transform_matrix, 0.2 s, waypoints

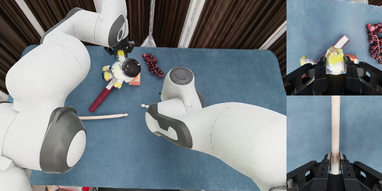R 497 -110 70, 0 -1 -100, -98 17 0, 14. L 728 120 138, -1 0 -100, 22 -97 0, 29. Camera 228 -9 879, 38 2 -92, 7 -100 1
right matrix: -0.173 -0.985 -0.001 0.497 -0.985 0.173 -0.007 -0.110 0.007 0.000 -1.000 0.070; gripper: 0.014
left matrix: 0.975 0.223 -0.015 0.728 0.223 -0.975 0.001 0.120 -0.014 -0.005 -1.000 0.138; gripper: 0.029

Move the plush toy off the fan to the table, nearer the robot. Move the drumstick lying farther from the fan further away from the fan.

right matrix: -0.175 -0.985 -0.001 0.500 -0.985 0.175 -0.007 -0.109 0.007 0.000 -1.000 0.068; gripper: 0.000
left matrix: 0.975 0.224 -0.009 0.730 0.224 -0.975 0.003 0.120 -0.008 -0.005 -1.000 0.140; gripper: 0.000
